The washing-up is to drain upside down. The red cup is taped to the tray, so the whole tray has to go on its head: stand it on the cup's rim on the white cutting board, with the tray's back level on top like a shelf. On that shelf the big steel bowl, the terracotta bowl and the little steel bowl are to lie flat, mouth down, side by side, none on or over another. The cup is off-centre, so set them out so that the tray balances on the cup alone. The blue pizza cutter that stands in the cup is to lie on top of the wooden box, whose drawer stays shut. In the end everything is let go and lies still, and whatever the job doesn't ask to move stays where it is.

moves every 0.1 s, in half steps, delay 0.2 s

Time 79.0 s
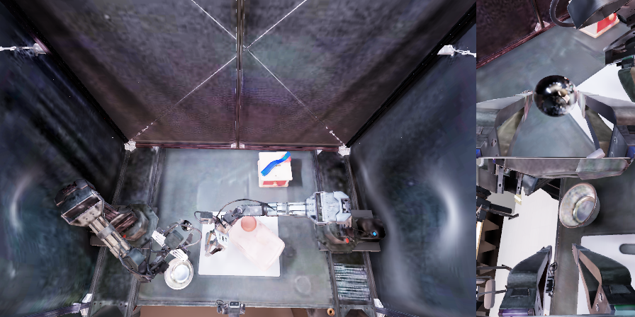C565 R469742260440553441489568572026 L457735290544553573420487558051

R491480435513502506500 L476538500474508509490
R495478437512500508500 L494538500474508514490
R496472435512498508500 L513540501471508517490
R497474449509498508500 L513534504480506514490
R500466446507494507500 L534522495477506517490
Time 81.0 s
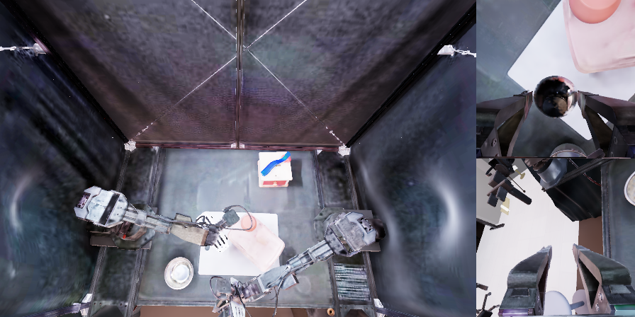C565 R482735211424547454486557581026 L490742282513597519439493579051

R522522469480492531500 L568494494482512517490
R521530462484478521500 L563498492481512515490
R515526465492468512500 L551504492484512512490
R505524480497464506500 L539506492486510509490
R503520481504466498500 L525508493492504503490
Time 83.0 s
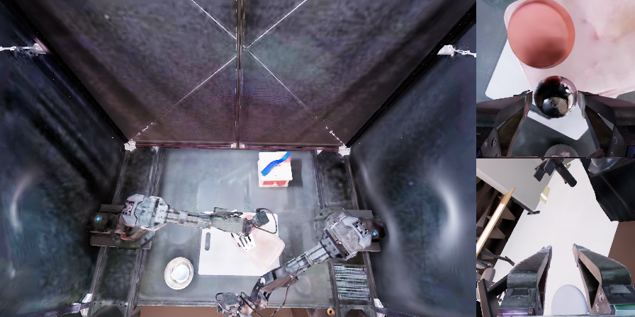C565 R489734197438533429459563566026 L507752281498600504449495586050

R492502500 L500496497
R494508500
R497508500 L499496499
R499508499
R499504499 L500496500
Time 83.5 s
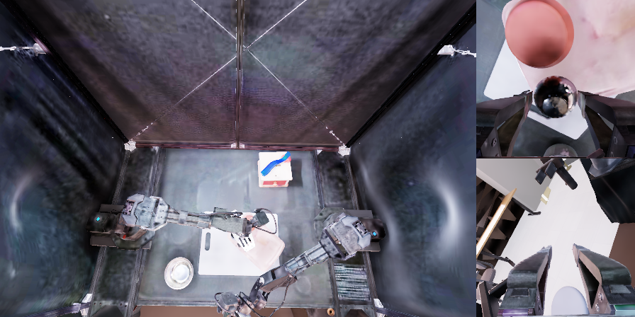C565 R488733197437532429458563565026 L506752280498600504449496586050

L500494500
L500494500
L500494500
L500496500
hold
hold
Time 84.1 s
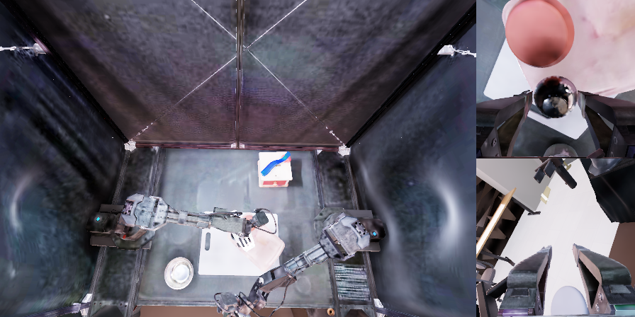C565 R488734197438532429458563565026 L506752280498600504449496586050

hold
L500504500
L500510500
L500516500
L500518500
L500514500
L500510500
L500506500
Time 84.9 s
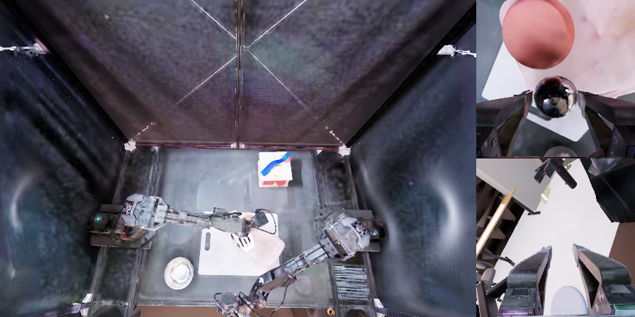C565 R488734197438532429458563565026 L506754280499600503449496586050

L500506500
L500506500
L500506500
L500506500
hold
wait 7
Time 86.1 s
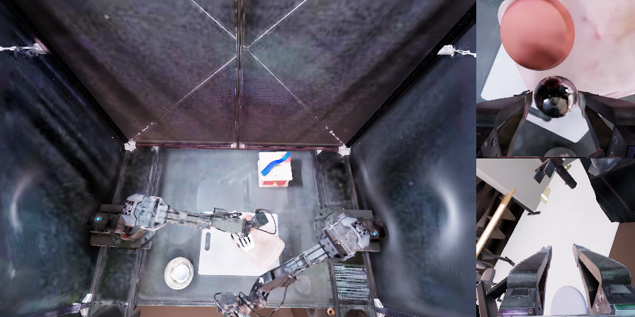C565 R488734197438532429458563565026 L506755280498600503449496586050

hold
R500500500500500500518 L500500500500502500514
R500500500500500500518 L500500500500502500509
R501500501500500500510 L500500500499500501507
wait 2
L503496500
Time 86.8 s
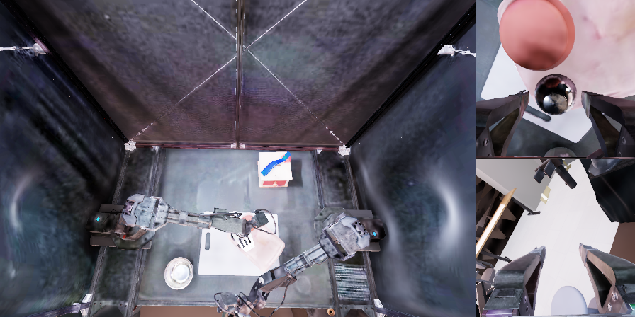C565 R488734197438532429458563565043 L506755280498600503449496586059

L501496501
R507502519516504501500 L501472499
R515502537530510503500 L501448499
R522492544539514505500 L500436497
R525482541541516508500 L498430496501502496500
R527484527537514506500 L482442473507500493500
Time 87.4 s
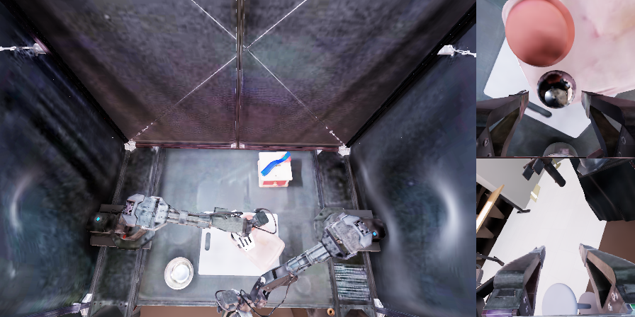C565 R488736203433542438463554576043 L506750280496600503449495586059

R525488520533512505500 L463454451511498488500
R521488519529510504500 L452464433512498487500
R518488519526510504500 L448484426512500489500
R517488518524510506500 L448496429512500489500
R517486518523510504500 L447504431512500489500
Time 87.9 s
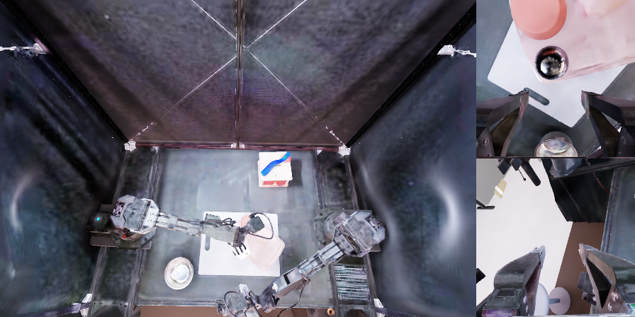C565 R491735208427553458471532590043 L500743272502599510446492584059

R515486511516506503500 L462502452510500492500
R512486511516506503500 L462506452508500494500
R509488514517508505500 L459512450510498492500
R508488515520508505500 L453516439511498491500
R506484508513506504500 L460510448507502493500
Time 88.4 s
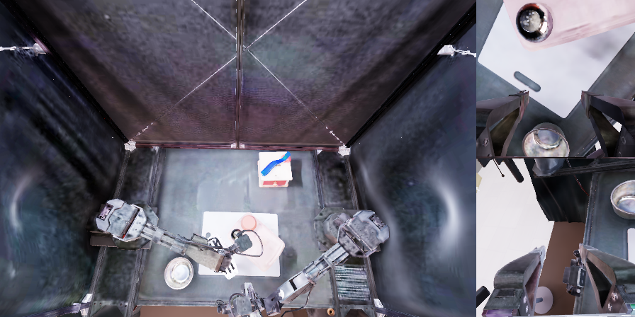C565 R493736212423558472478518596043 L491745261506598518444489582059

R502482510510504507500 L461512451507500493500
R498478511512502511500 L459518450508498491500
R496478513513502512500 L453522442510498492500
R499482507509500508500 L462516452508502494500
R499488510509498508500 L462516455508500494500
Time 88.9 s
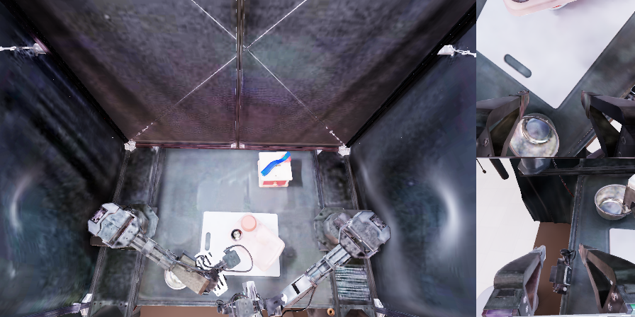C565 R493736216421558481482507598043 L483749248511597523441488580059

R497494519510498509500 L456524453510498492500
R496500526512498511500 L447532445511498491500
R496498523509500508500 L458528457508500494500
R489498530507496507500 L460530458508500494500
R484502536504492504500 L455536460510498492500
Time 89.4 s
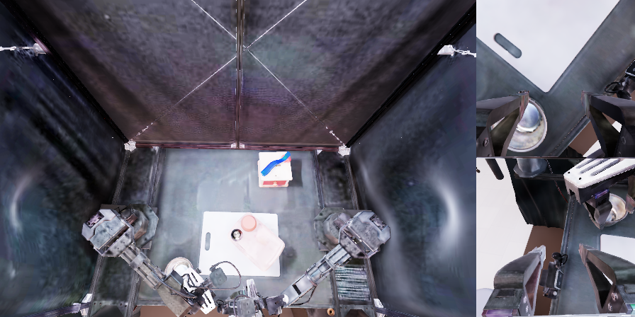C565 R492736218418555484481500598043 L474752237517595527439488579059

R477502544504492504500 L446542449512498492500
R483500533503494503500 L455532460511502494500
R483502533501490501500 L454532464510500492500
R477506538500484500500 L450536466511496488500
R469510550500482500500 L440542459512498487500
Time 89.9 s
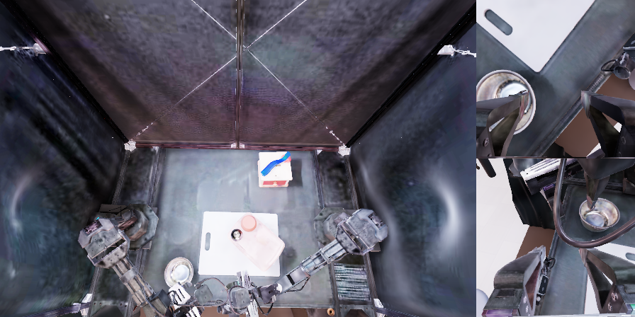C565 R488738224418554480475497597043 L466757228522592532436489576059

R475508542501488501500 L450532469510502492500
R474516544500484500500 L449530476509500490500
R468528544500478500500 L444534482510496482500
R458536559499474499500 L432538477510496480500
R466522547497486500500 L448528483509502487500
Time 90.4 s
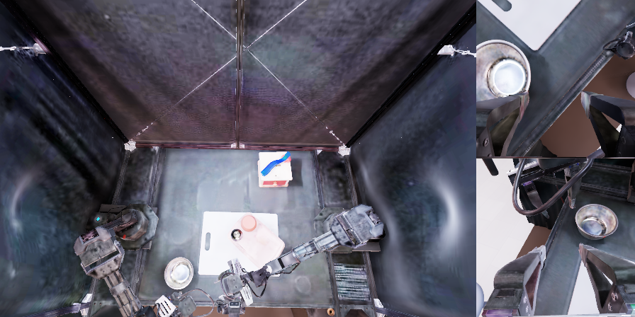C565 R482740233422554468461498592043 L456763221530588537431493572059

R465520542493486502500 L455524497511502488500
R462524536495478503500 L455524511510496482500
R452532551493476505500 L445526513513496479500
R463522547497486503500 L455520508511500485500
R463522545501482501500 L463516518513500485500
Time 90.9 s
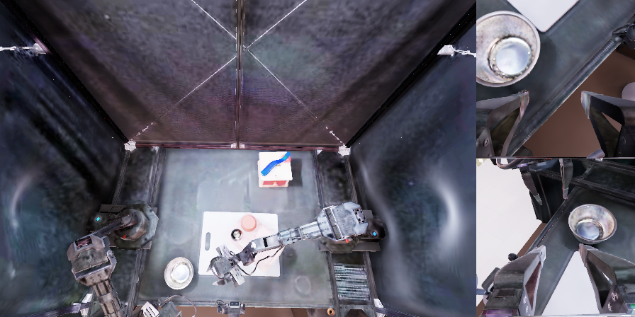C565 R473746244428552455447500585043 L445767218540582541429500570059

R461528538505476497500 L465514530513496482500
R456532543507474495500 L462514533515496481500
R453540555510476495500 L463512532520496480500
R453546549510476495500 L469512534524494479500
R458544540508478494500 L475510534524492479500
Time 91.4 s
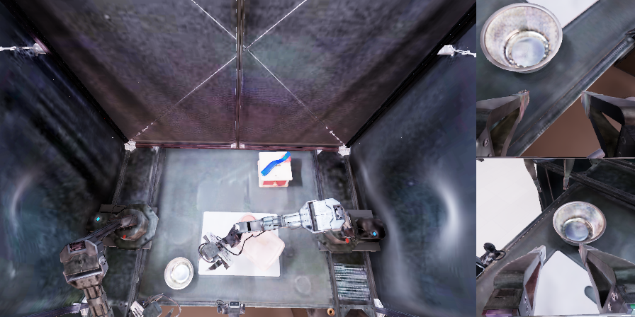C565 R465753254437555445434498575043 L437768221549573548427504568059

R462548530507480495500 L482510535529490480500
R466550526507480498500 L486510533530488481500
R473542518505484497500 L490508526527490484500
R475532504504492498500 L500510521518494489500
R474520493 L508512521510498492500
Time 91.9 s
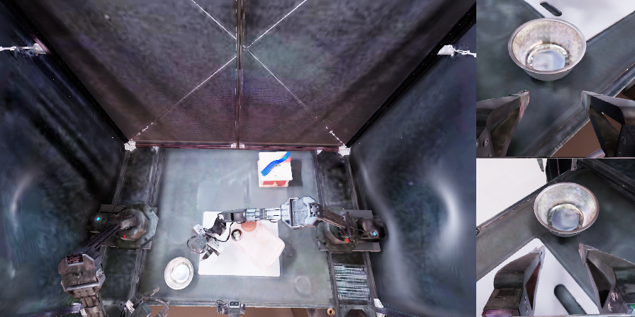C565 R458766260449561439422497563043 L433770228553556564422503562059

R478514486 L511512521504498496500
R481510483 L511512523505500497500
R483506480 L513512525505498497500
R485504481499498501500 L511510523505498497500
R486502482 L508510524505498497500
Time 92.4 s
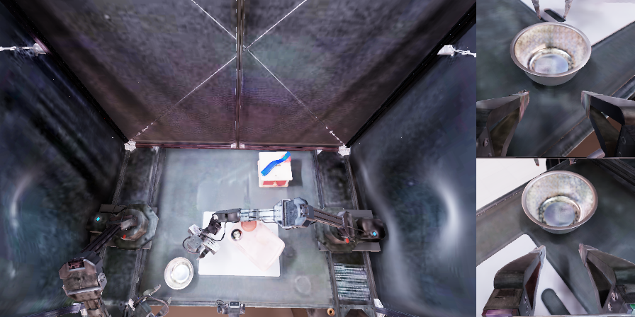C565 R454771260450562440422497562043 L435772229554554565421504561059

R486502482 L508510524507500498500
R486500482 L508510524507500498500
R489496485 L507506519507500498500
R494496486 L504504517507498498500
R495490490 L502504515
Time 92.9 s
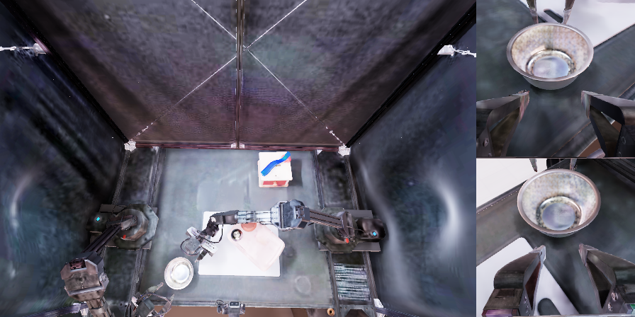C565 R452774258450562439421497561043 L437773231554553566421504561059

R495490490 L502502515
R495490490 L501500514
R495488490 L501500514
R497492492 L501502511
R498494493 L502500507
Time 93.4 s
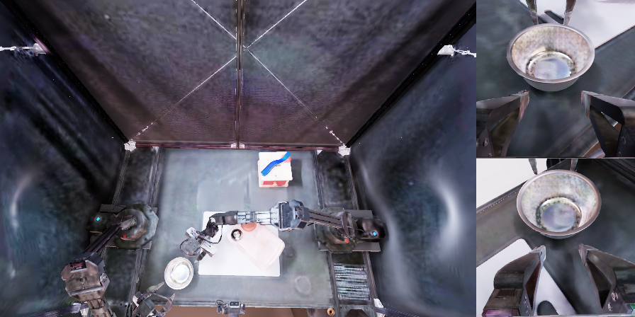C565 R451773258450562439421497561043 L437773232554552567421504561059

R498496496 L500500503
R499496499
R499496501
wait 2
R496496496 L503500505500500500485
R492496490 L508500510500502500485
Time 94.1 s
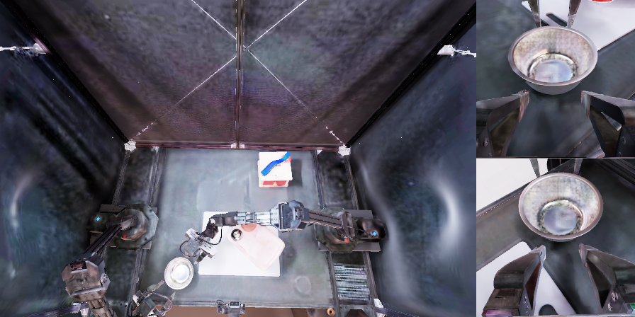C565 R451773257450562439421497561043 L437773233554551568421503561059

R491500486 L511498515499500501491
R492508482 L512496514
R494508476500496500500 L512494511
R500502467 L513492509499498499500
R501500469 L515492508
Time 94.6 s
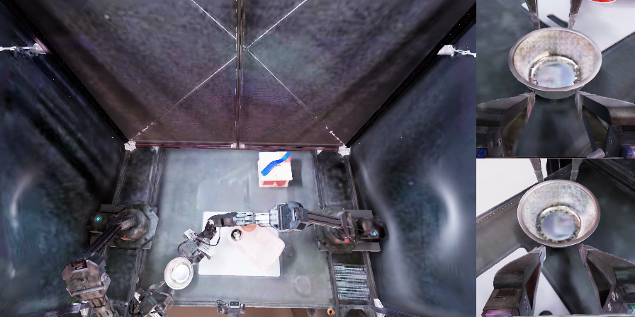C565 R449772256450561439421497562044 L438774236554550567421502561045

R501498472 L513492506
R501476474 L513470506
R501454474 L515448508
R510418474497496503500 L525416509500498497500
R517384478495496509500 L532396510501498496500
